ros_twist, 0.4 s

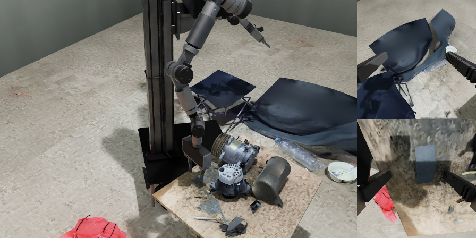R -43 -414 26, 0 -1 -100, 39 -92 1, 83. L 585 399 285, 73 2 -68, 1 -100 -3, 92. Base. Camera -391 -1744 1281, 16 81 -56, 98 -19 0

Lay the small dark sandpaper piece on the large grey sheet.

right_twist: {linear: {x: 0.021, y: 0.011, z: -0.007}, angular: {x: 0.00, y: -0.01, z: 0.03}}
right_gripper: {position: 0.083}
left_twist: {linear: {x: 0.000, y: 0.000, z: 0.000}, angular: {x: 0.00, y: 0.00, z: 0.00}}
left_gripper: {position: 0.092}
cmd_vel: {linear: {x: 0.000, y: 0.000}, angular: {z: 0.000}}
